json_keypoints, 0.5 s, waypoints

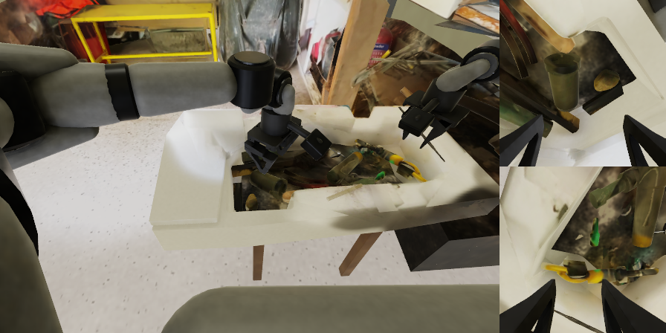R 495 -318 -12, 1 0 -100, 78 63 1, 37. L 450 9 -29, 0 0 -100, -80 60 0, 69. Base. Camera 64 59 352, 69 0 -72, -1 -100 0
{"right": {"points": [493.9, -317.7, 108.3, 472.8, -335.7, -11.8, 516.9, -299.8, -11.5]}, "left": {"points": [450.0, 8.6, 90.6, 414.8, 36.0, -29.3, 485.7, -17.6, -29.5]}, "base": [0.0, 0.0, 0.000]}

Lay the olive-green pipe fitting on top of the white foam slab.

{"right": {"points": [493.2, -317.8, 107.9, 473.2, -336.1, -12.6, 518.1, -299.7, -11.6]}, "left": {"points": [450.3, 8.1, 90.9, 414.7, 36.1, -28.8, 486.0, -17.4, -29.3]}, "base": [21.4, 3.3, 0.000]}
